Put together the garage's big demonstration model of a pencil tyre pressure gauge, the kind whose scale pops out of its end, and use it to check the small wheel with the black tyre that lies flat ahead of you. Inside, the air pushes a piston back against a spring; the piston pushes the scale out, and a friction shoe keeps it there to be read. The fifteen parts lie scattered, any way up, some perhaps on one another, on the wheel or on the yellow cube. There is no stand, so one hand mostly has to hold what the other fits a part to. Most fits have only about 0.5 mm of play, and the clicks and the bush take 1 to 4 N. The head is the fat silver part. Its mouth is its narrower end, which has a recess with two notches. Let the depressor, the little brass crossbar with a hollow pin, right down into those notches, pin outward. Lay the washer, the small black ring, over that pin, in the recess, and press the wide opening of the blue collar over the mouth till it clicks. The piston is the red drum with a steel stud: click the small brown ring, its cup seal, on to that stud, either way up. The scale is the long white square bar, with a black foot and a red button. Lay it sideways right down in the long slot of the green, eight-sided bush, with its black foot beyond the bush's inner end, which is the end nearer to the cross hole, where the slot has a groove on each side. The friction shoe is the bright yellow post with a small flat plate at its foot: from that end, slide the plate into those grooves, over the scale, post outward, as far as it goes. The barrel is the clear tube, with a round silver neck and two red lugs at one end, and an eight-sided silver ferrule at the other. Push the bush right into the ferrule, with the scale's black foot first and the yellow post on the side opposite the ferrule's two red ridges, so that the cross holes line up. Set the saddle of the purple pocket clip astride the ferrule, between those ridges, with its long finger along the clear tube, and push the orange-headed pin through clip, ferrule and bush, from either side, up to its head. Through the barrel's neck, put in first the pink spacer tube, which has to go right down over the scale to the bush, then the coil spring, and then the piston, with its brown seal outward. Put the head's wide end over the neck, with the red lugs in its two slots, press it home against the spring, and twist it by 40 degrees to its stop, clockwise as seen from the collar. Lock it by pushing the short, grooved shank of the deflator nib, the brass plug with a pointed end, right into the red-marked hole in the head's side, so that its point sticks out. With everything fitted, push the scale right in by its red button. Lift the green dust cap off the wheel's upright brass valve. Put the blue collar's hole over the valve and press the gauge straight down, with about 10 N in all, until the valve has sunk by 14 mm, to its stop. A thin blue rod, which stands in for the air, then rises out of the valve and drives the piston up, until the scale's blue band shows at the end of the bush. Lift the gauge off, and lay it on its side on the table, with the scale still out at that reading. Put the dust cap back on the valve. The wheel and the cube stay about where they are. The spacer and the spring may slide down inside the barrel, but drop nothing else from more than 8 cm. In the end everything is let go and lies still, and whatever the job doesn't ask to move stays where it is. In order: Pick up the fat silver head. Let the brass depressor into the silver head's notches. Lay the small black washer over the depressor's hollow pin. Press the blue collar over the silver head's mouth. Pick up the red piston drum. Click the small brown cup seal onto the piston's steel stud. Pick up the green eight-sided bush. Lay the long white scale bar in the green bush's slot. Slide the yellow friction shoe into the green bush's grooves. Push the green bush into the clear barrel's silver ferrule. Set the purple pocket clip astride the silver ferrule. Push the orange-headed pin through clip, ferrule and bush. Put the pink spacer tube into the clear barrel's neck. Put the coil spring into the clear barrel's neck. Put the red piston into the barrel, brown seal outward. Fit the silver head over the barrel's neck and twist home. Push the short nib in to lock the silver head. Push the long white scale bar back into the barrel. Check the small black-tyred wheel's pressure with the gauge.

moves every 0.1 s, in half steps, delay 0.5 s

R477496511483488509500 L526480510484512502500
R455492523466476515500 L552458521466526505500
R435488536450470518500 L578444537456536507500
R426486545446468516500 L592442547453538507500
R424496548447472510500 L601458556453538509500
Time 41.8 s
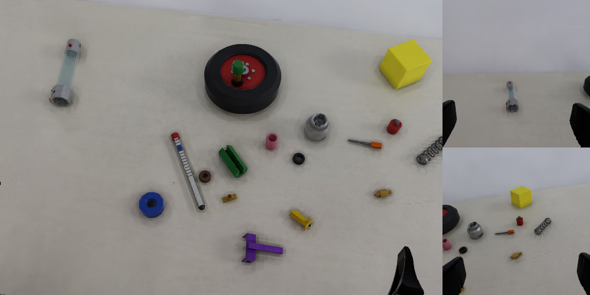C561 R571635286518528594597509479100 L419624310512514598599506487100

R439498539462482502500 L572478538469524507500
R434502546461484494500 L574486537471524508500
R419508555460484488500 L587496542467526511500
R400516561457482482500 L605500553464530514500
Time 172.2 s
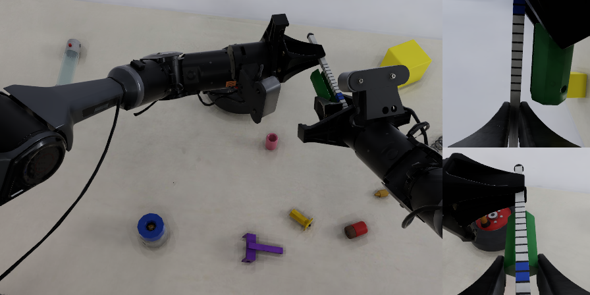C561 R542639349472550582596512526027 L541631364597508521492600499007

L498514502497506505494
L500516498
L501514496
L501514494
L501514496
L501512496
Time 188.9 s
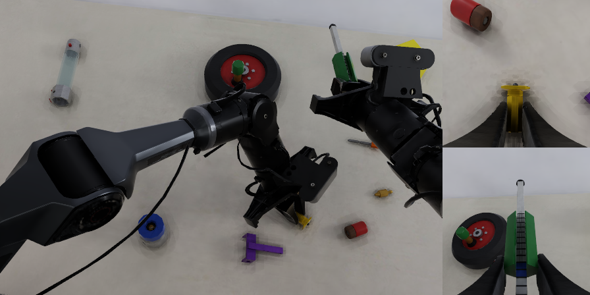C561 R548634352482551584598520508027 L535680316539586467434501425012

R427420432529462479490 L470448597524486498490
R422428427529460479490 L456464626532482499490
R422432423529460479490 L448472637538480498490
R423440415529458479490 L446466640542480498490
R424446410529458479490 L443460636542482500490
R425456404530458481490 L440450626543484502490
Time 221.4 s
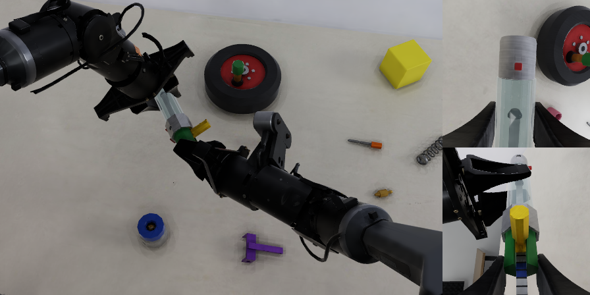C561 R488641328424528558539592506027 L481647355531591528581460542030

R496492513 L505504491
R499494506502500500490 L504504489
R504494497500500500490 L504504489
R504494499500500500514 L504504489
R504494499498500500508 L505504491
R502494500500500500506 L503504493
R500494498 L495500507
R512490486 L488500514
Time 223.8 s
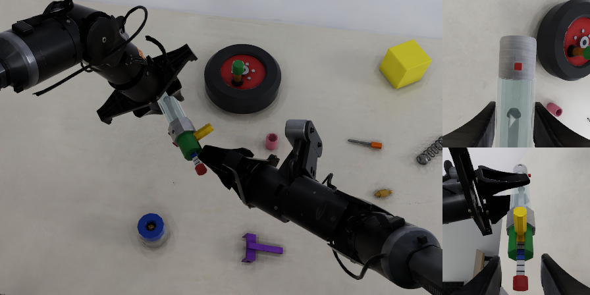C561 R498637323425529559540592505035 L482647353531591527581460542030

R497498496
hold
hold
hold
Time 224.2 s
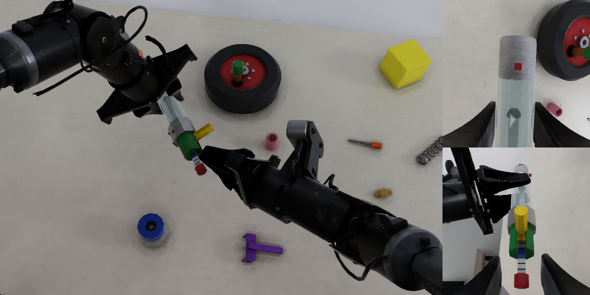C561 R498637322424529559539592506035 L482647353531591527581460542030

hold
R521512519511506480500
R542524540522512460500
R564536551530516443500
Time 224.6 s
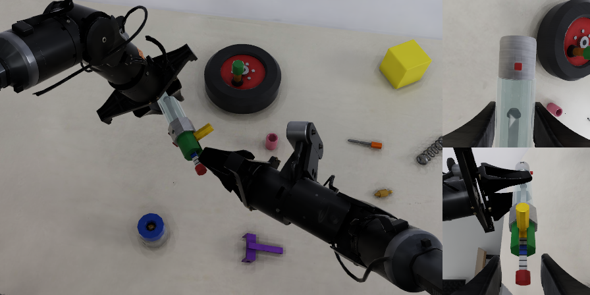C561 R498637322424528558539592506035 L482647353531591527581460542030

R578538559531518437500
R581538555528516433500
R582538548524512430500
R583542538517508427500
R586544532513504427500
R584546520505498426500
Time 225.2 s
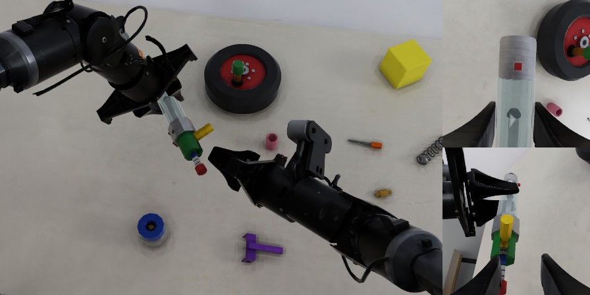C561 R503641326432536564556581515035 L482647353531591527581460542030

R581546512501494427500
R575550499493488428500
R572550491489484429500
R566552480482478434500
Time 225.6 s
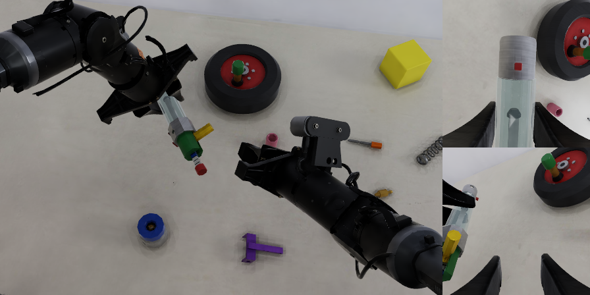C561 R515647332450549572583552522035 L482647353531591527581460542030

R559552473478474437500
R549550462473466443500
R540548458472460446500
R529546451469452452495
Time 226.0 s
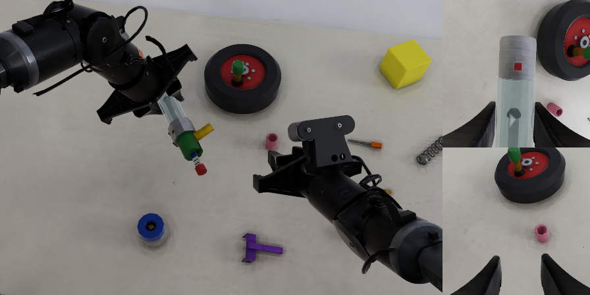C561 R527654332468563571595516528035 L482647353531591527581460542030

R520544444466448459495
R505540439463444471500
R494536434462440477500
R482530436465436485500
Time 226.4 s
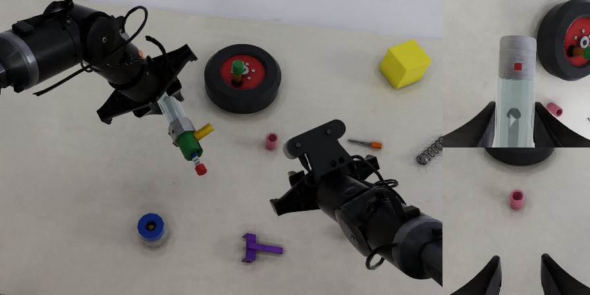C561 R536662327483580558587485546035 L482647353531591527581460542030

R474524435466436491500
R464516437470434500500
R458510436473434506500
R450502439478432513500
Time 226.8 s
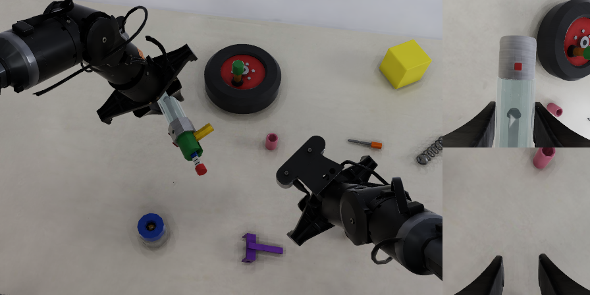C561 R539667318485591539565480573030 L482647353531591527581460542030

R445496442481432519500
R460496460484454517500
R474498476490476512500
R488502488491492505500
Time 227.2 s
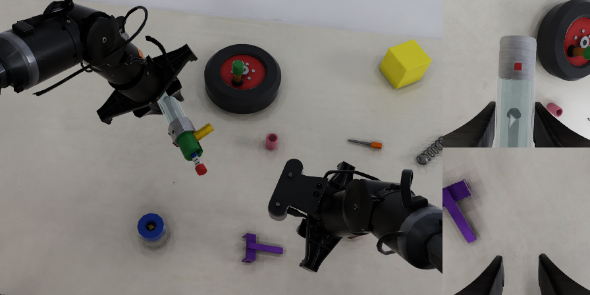C561 R534669308477596519534490594030 L482647353531591527581460542030

R493502493492498503500
R493502493492500503500
R493504493492500503500
R495502495494500503500
